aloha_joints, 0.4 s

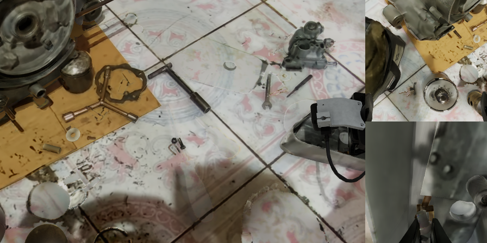R joints -15 113 81 -60 0 -98, 342 -372 44, -4 1 -100, 99 -13 -4, 12. L joints 12 78 97 -84 7 11, 275 316 299, 44 -4 -90, -2 -100 3, 98. Camera -9 -5 714, 51 -8 -85, -4 -100 7
[0.205, 1.359, 1.695, -1.473, 0.125, 0.187, 1.00, -0.260, 1.975, 1.414, -1.048, 0.001, -1.703, 0.12]

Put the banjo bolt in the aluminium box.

[0.205, 1.359, 1.695, -1.473, 0.125, 0.187, 1.00, -0.269, 1.981, 1.407, -1.012, 0.004, -1.716, 0.08]
